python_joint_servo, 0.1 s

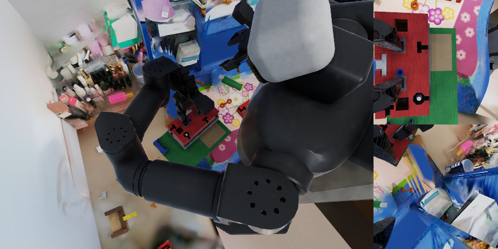R joints 28 -47 -25 -159 -123 63 -77, 269 -227 262, 57 8 -81, 17 -98 3, 92. L joints -78 16 -107 -90 -12 -29 -74, 273 -18 102, -24 6 -97, 29 96 -1, 52. Camera 111 304 1000, 17 -30 -94, -86 -51 0
right.servo_j([0.488, -0.816, -0.435, -2.774, -2.142, 1.108, -1.350])
right.gripper.move(0.092)
left.servo_j([-1.363, 0.286, -1.868, -1.570, -0.216, -0.505, -1.289])
left.gripper.move(0.052)

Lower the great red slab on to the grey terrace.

left.servo_j([-1.362, 0.284, -1.868, -1.569, -0.217, -0.505, -1.291])
left.gripper.move(0.017)
